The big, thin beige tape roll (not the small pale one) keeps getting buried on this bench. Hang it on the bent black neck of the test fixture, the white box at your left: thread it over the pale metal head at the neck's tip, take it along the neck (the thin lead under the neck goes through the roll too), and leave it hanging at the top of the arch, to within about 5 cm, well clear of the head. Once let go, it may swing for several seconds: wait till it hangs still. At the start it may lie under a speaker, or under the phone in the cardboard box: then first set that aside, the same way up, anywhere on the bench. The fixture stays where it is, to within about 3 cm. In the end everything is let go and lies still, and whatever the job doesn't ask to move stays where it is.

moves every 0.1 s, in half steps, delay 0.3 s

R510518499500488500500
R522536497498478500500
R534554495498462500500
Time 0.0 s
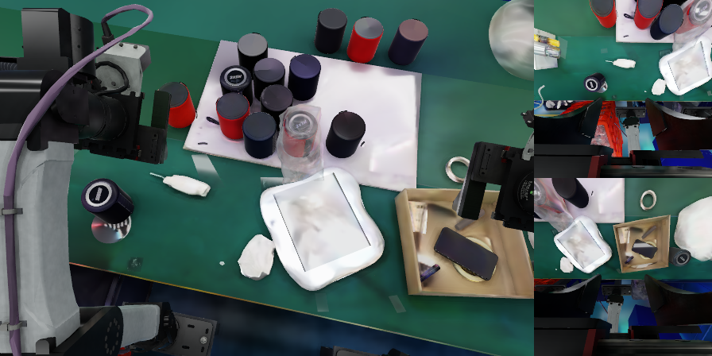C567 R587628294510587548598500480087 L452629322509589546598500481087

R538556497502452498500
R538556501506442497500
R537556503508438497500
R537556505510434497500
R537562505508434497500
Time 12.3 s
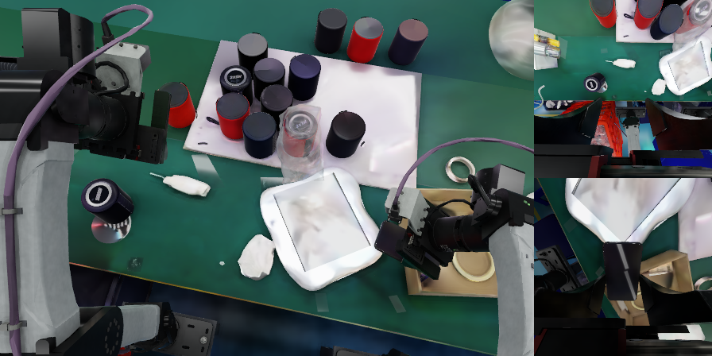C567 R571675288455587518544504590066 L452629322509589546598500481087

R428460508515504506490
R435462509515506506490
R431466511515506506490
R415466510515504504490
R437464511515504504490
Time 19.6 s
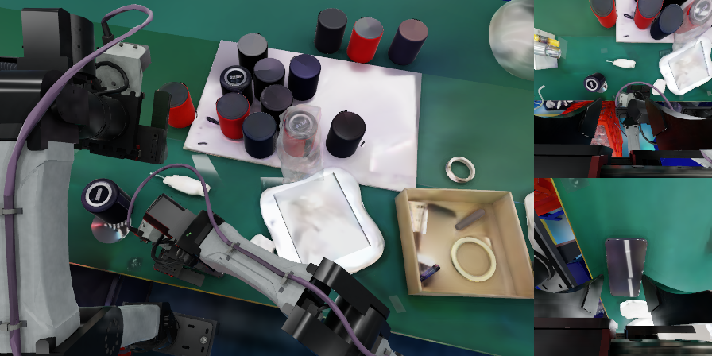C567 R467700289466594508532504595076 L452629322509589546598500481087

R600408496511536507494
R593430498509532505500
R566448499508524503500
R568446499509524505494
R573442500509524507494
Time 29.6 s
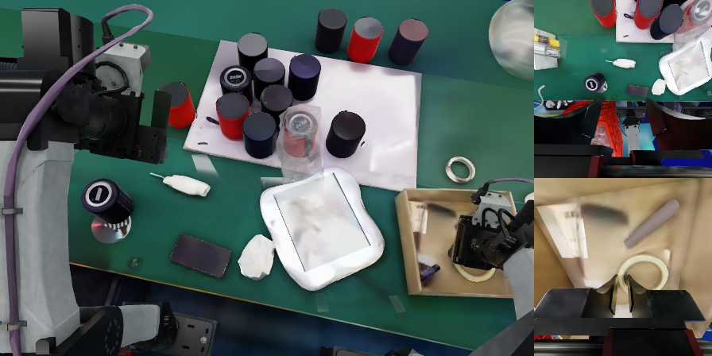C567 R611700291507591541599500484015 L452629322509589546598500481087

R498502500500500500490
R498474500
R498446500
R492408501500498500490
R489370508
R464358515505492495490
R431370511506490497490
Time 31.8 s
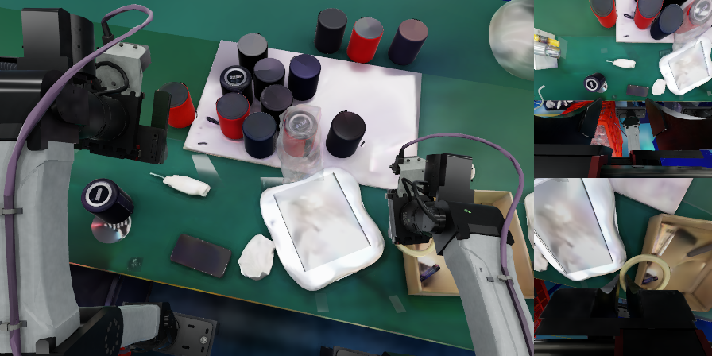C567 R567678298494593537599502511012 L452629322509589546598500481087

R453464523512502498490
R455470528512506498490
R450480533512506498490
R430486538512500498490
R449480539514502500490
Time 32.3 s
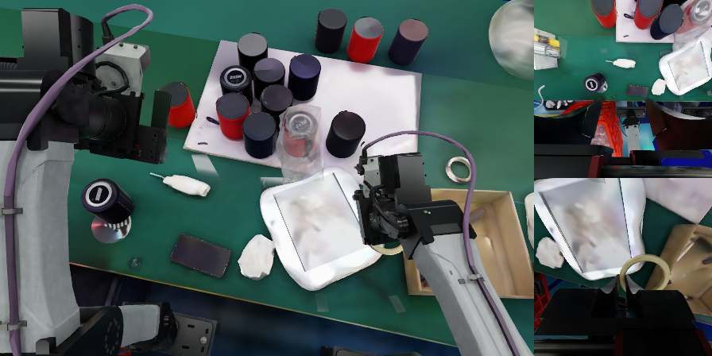C567 R554678298492593536598502517012 L452629322509589546598500481087

R451482543516504500490
R446486546518504500490
R430492548518500500490
R446486546516500502490
R454492549517502504490
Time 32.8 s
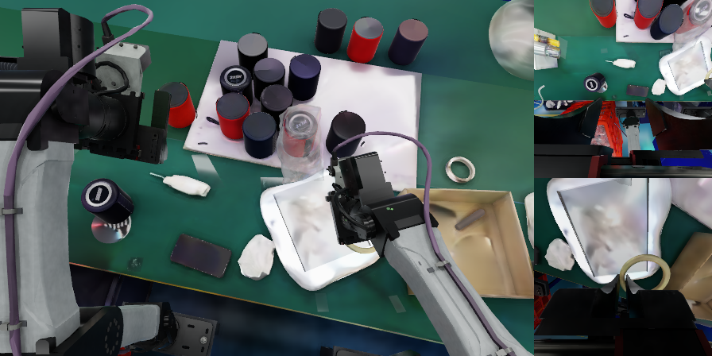C567 R542682299491594534598501522012 L452629322509589546598500481087

R456494548519504504490
R456500546517502504490
R459498542517502504490
R475500538516504502490
R484500534514506502490
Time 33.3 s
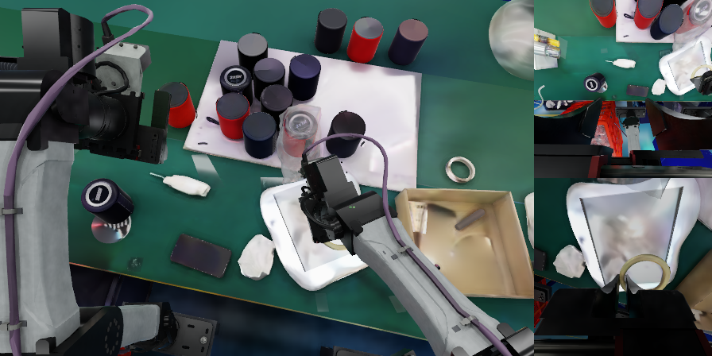C567 R531687301490594534596500528012 L452629322509589546598500481087

R492504529512506502490
R497508523510506501490
R498510518508506499490
R498504518508506499490
R500504518508506501490
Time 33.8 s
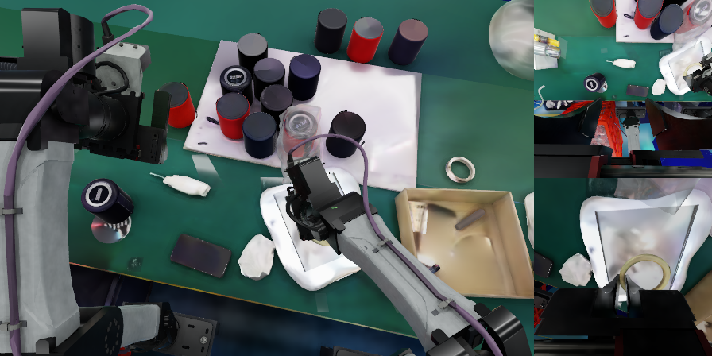C567 R526691304488592536595501530012 L452629322509589546598500481087

R502506516508506501490
R504506516508506499490
R504500516508506499490
R502494518508506499490
R502490516508506501490
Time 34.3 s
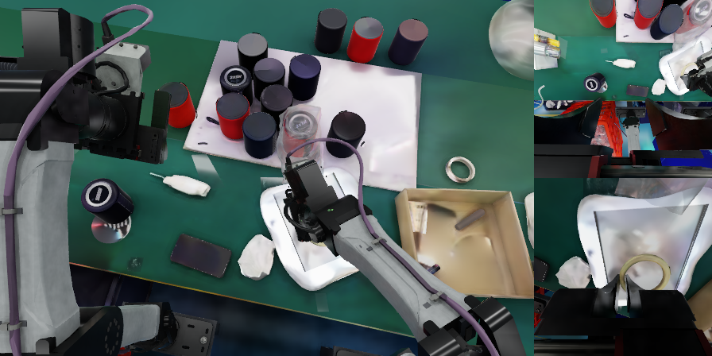C567 R525694304488592537595501530012 L452629322509589546598500481087

R502490516508506501490
R504490514506506499490
R504490514506506499490
R504490514506506499490
R504490512506504499490
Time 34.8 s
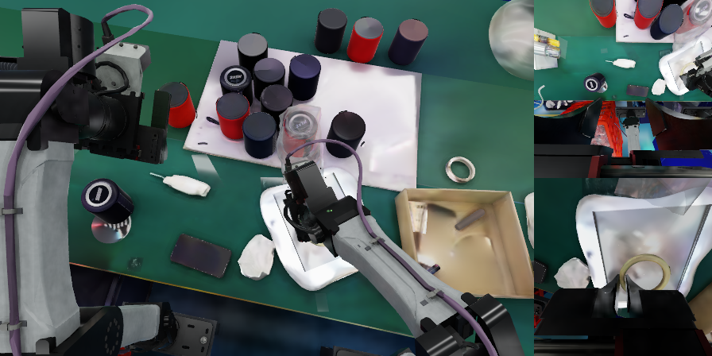C567 R525695305488592537595501530012 L452629322509589546598500481087

R501492510
R501492508
R499492506
R499492504
R499492504
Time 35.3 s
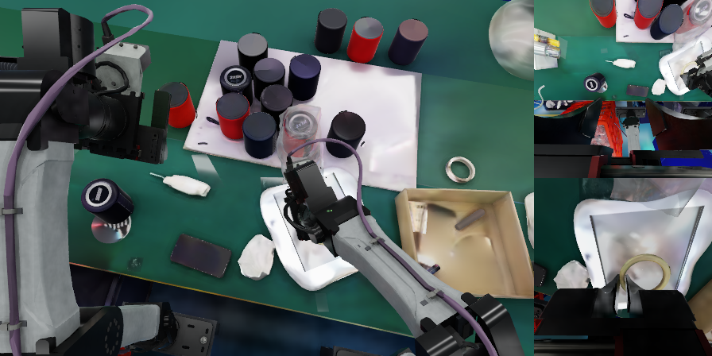C567 R526695306489591539596499528012 L452629322509589546598500481087

R499494504
R498494502
R496494503
R496494503
R498494502
R499494504
R499494504
R496494503502500502519
R498496502500500502519
R498496500500500502516
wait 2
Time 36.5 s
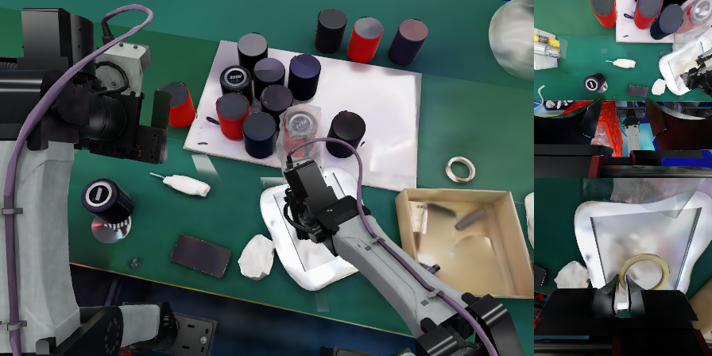C567 R526694306490591539596499528021 L452629322509589546598500481087

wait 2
R500482498 L525516495504502499491
R502464498 L549532491508502497491
R503462495 L551530489510502497495
R516460486 L554520495520498497489
R533466475492500497500 L557518502526496497489
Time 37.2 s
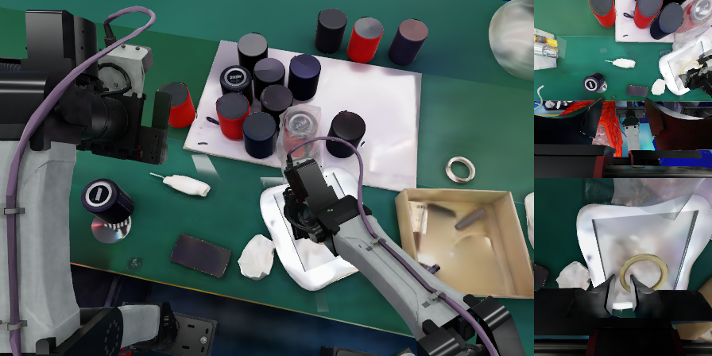C567 R525693307489591541596499528029 L454632321510589544598500480081

R543462472489500495500 L568528499524496497493
R533474475489498495500 L545514508522494495500
R541478472489494495500 L544514512522490495489
R554482466487492496500 L550518511524490495489
R570476464487492496500 L567530503524494495493
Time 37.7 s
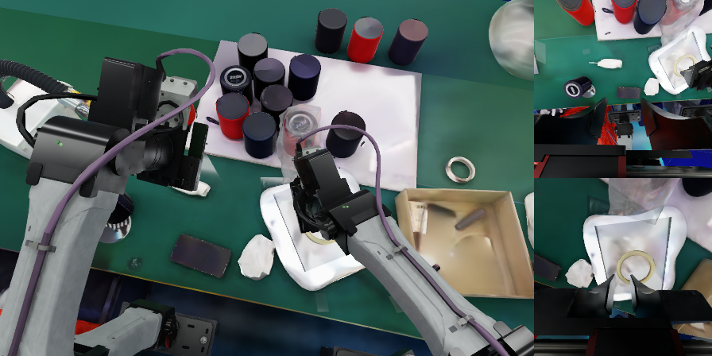C567 R528682308489589545597500525029 L468641316514587547596499473068

R552482469489490495500 L549516507522494495500
R550484467490488497500 L548512512523490493488
R554488464488488498500 L554516511525490493488
R570484462488490498500 L567526503525494493493
R552488467490490497500 L549514507521492491500
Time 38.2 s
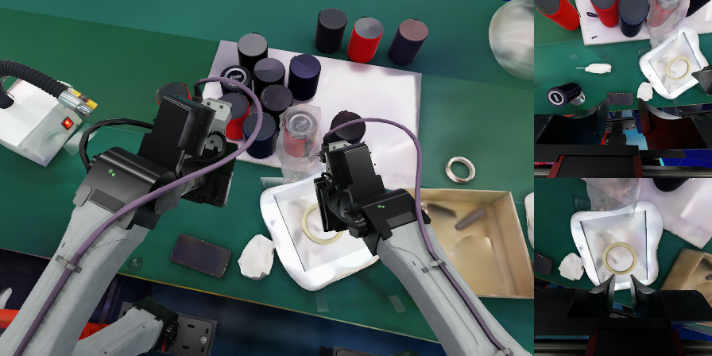C567 R539675306491589545597499523029 L479648314516584552596500471055

R548488467490486499500 L550512513523490491492
R552488467490486499500 L556514513525490489492
R564484465490486501500 L569528503525494491495
R548488469492488501500 L551516507523492491500
R540488470492484501500 L552516513523490489500
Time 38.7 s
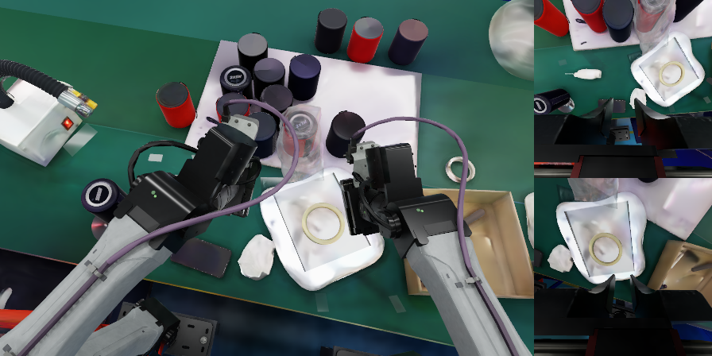C567 R551671303492590544598498522029 L490655312518580558595500470040

R538490471490484501500 L558520514523490489500
R548488469492486503500 L572536506523494491500
R535492473492488503500 L556530511519492491500
R519496475492486503500 L554530513519492491500
R507500479492484503500 L558530514521490489500
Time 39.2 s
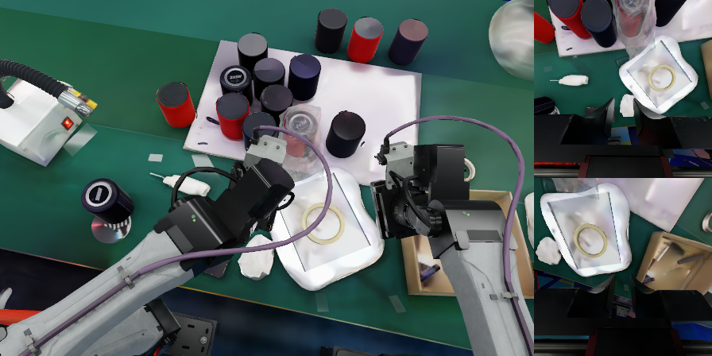C567 R563666300493590543598498522029 L502662309522574564595501468038

R507500481493486505500 L566538507521494489500
R508502483493490505500 L553532507519494491500
R500504486493490505500 L544522512519492489500
R492506487493490505500 L540514515519492489500
R490508487493490505500 L538516511517492492500
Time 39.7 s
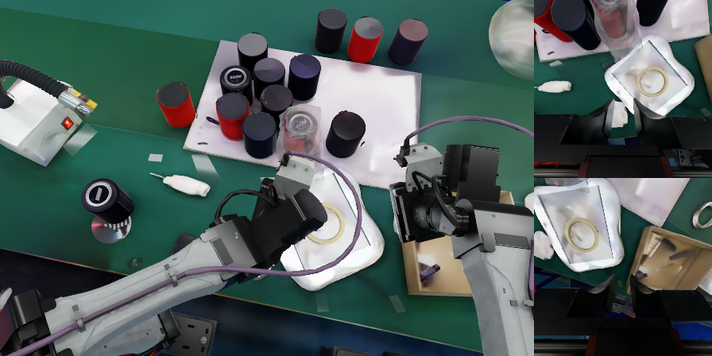C567 R569664298492590543597497523029 L513672307524569568594502465038

R492508487492492503500 L532518510513494494500
R492508489492492503500 L526514511511494494500
R495506491494494503500 L517512510511494494500
R495506495496494503500 L515510508511494494500
R497506496 L515512506509494495500
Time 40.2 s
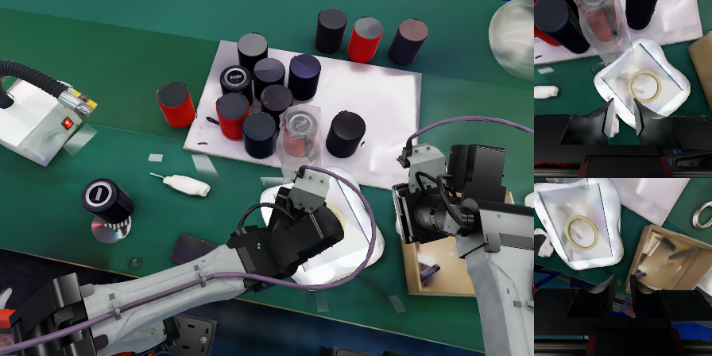C567 R570664297491590542597498525029 L521676306526564572594501465038

R500506498 L515512506510494497500
R500506500 L515514506510494497500
R500504500 L509510505508494497500
R500504500 L503506508506494497500
R500504500 L501502508506494497500
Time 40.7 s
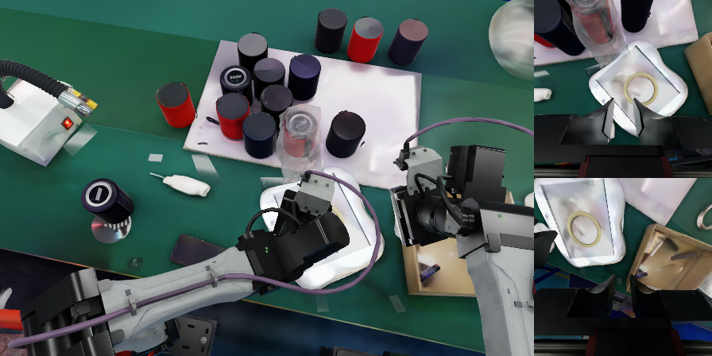C567 R569664296489591541596499528029 L524678306527562574594500465038

R500504500 L499502508506494499500
L499504508506494499500
L499504506506494499500
L499504504504496499500
hold
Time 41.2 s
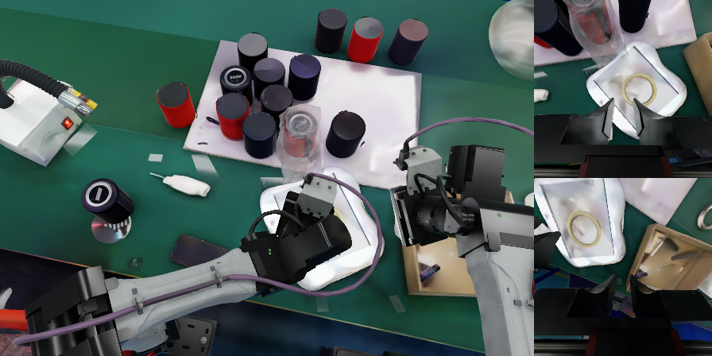C567 R569664296489591541596500528029 L525679306528561574594500465038

hold
hold
hold
hold
L510516513502500498500
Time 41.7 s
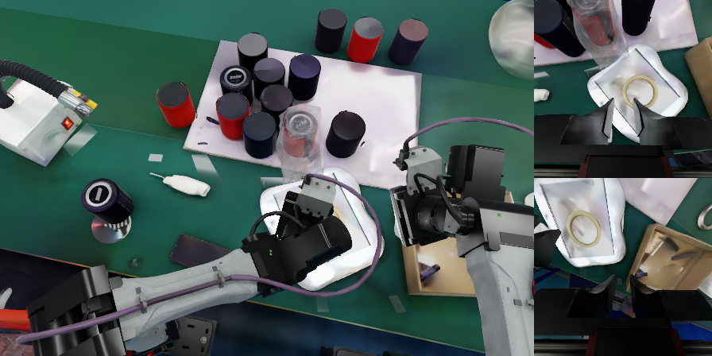C567 R569664296489591540596500528029 L525679307526559576595500468038

L520530528501500496500
L518526526
L516526526
L513520524501502494500
L511522523
L508526515
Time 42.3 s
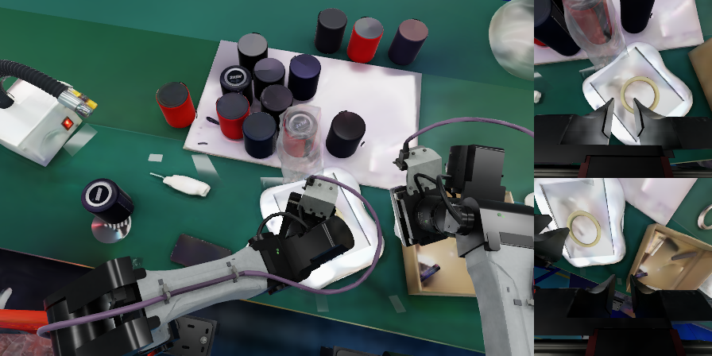C567 R569664296489591540596500528029 L527684309526559577595500468038

L507520509
L507518505500506498500
L505512505
L505512505
L507512505
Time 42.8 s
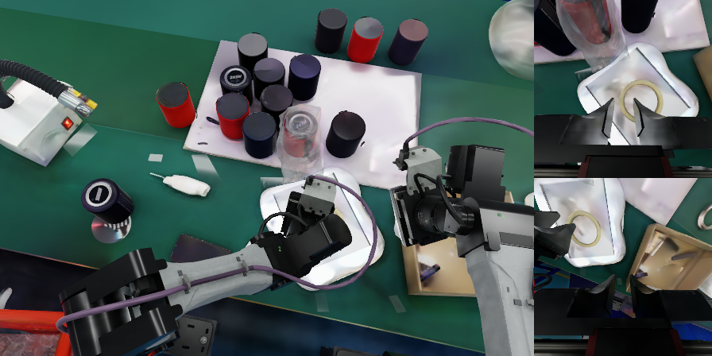C567 R569664296489591540596500528029 L528689312526557578595499470038

L500514502496506503500
L494514499495504507500
L494510499495504507500
L494508501497504505500
L494508501497504505500
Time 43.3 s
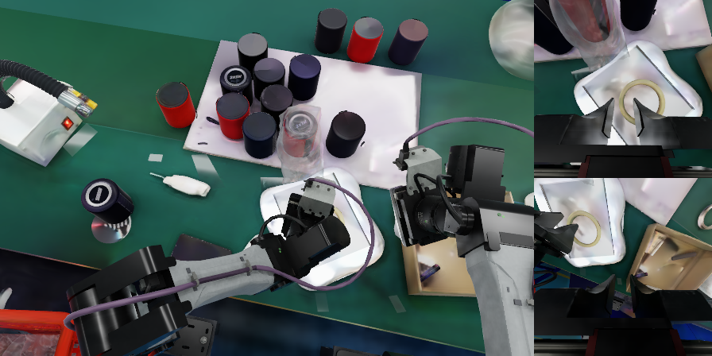C567 R569664296489591540596500528029 L528692312526557578595498469038

L494508501497504505500
L496506501497504505500
L496506501497504505500
L496506501497504505500
L498504500497504505500
L498504498
hold
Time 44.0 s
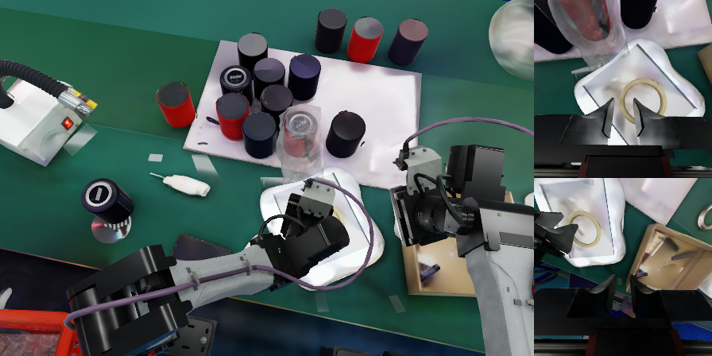C567 R569664296489591540596500528029 L528692312526558577595499469038

hold
hold
hold
hold
L502496502
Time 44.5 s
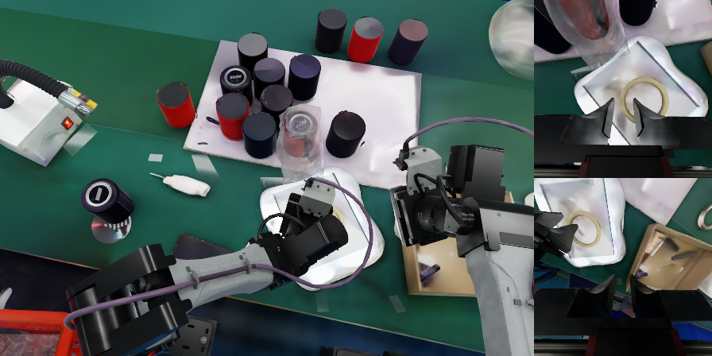C567 R569664296489591540596500528029 L527693311527559576594500467038

L502496502
L502496502502498498462
L503496504502498498462
L503496504502498498482
L502496502500500498490
